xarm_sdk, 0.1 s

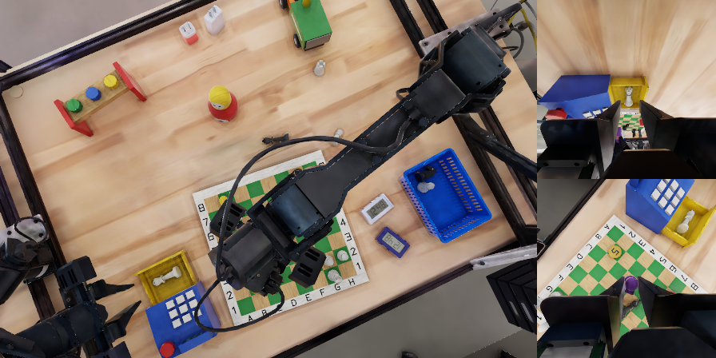R -166 58 78, -24 34 -91, 82 58 0, 17. L -136 295 75, 2 -50 -87, 100 1 1, 27. Camera -115 16 704, 10 -5 -99, -42 -91 0
right.set_servo_cartesian([-165.6, 58.0, 78.4, 180.0, -24.8, 125.2])
right.set_gripper_position(185)
left.set_servo_cartesian([-136.0, 294.8, 75.2, 179.3, 29.7, 90.4])
left.set_gripper_position(286)

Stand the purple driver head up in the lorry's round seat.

right.set_servo_cartesian([-165.6, 57.9, 84.5, 180.0, -24.8, 125.3])
right.set_gripper_position(37)
left.set_servo_cartesian([-135.9, 294.8, 75.3, 179.3, 29.8, 90.5])
left.set_gripper_position(271)
